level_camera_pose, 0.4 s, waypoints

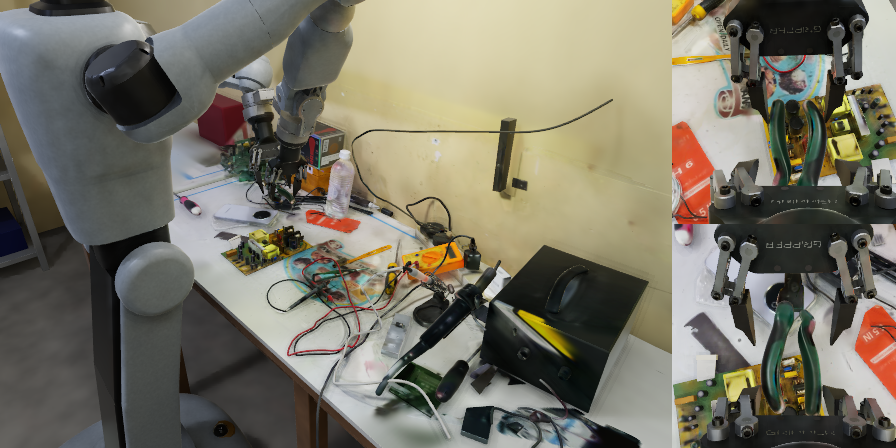R -132 553 1125, -19 95 27, 89 5 45, 55. L -152 552 1167, 21 87 -44, -89 -1 -46, 71. Camera 684, 0 49 87, 100 0 0
R467638531481595527589505545055 L462638542521587456411499454071

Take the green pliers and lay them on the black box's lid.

R467638531481595527589505545014 L462640541522588457411499454072
